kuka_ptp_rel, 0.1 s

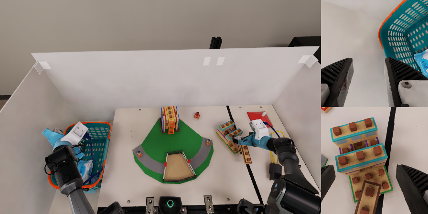R joints -34 81 -46 48 39 -75, 344 -365 116, 63 15 -76, 19 -98 -4, 88. L joints 34 59 -60 0 43 72, 267 476 282, 64 46 -61, -29 -60 -75, 43. Camera -80 70 905, 63 0 -78, -2 -100 -1

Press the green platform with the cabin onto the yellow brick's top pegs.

R: PTP_REL {A1 -0.36, A2 0.67, A3 -0.34, A4 1.87, A5 0.95, A6 -2.78}
R: GRIP(88.9)
L: GRIP(43.3)
